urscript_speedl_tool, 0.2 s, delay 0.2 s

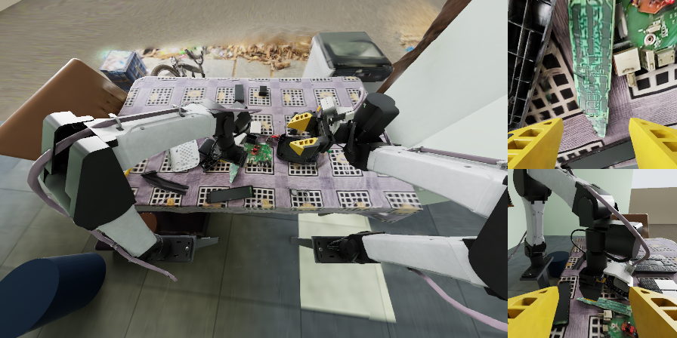R 108 318 251, -100 0 0, 0 1 100, 61. L -85 497 259, 3 100 0, 94 -3 -33, 58. Camera 555, -1 91 42, 100 1 0

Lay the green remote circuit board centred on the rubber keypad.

speedl(in_tool([0.000, 0.000, 0.000, 0.00, 0.00, 0.00]), a=5) # right
rq_move(86) # right
speedl(in_tool([0.000, 0.000, 0.030, 0.02, -0.01, 0.02]), a=5) # left
rq_move(95) # left
